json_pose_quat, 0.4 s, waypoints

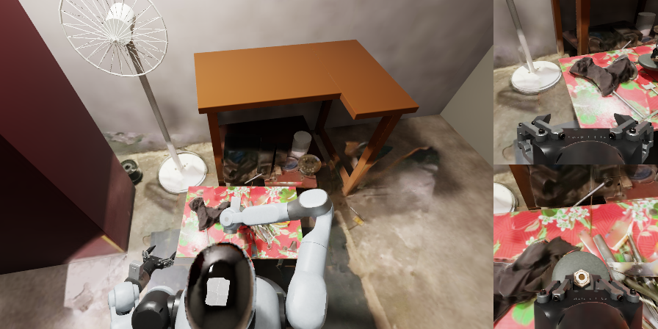R 512 -2 79, 52 -7 -85, -12 -99 0, 25. L 301 329 134, 80 -19 -57, -25 -97 -2, 102. Camera -117 -50 1281, 63 1 -78, 1 -100 0
{"right": {"position": [0.512, -0.002, 0.079], "rotation": [0.018, 0.960, -0.056, 0.273], "gripper": 0.025}, "left": {"position": [0.301, 0.329, 0.134], "rotation": [0.050, 0.879, -0.117, 0.459], "gripper": 0.102}}

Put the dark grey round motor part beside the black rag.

{"right": {"position": [0.613, 0.025, 0.117], "rotation": [-0.030, 0.954, 0.111, 0.275], "gripper": 0.000}}
